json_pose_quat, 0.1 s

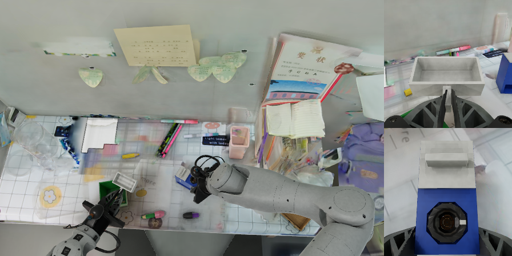R 375 -21 58, 22 40 -89, 88 -48 0, 44. L 320 224 129, 86 -39 -34, -42 -91 0, 8. Camera 66 -32 1227, 41 2 -91, 4 -100 -1
{"right": {"position": [0.375, -0.021, 0.058], "rotation": [0.121, -0.836, -0.497, -0.201], "gripper": 0.044}, "left": {"position": [0.320, 0.224, 0.129], "rotation": [0.123, 0.798, -0.175, 0.563], "gripper": 0.008}}

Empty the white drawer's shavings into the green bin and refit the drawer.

{"right": {"gripper": 0.030}, "left": {"position": [0.322, 0.207, 0.129], "rotation": [0.125, 0.801, -0.178, 0.558], "gripper": 0.000}}
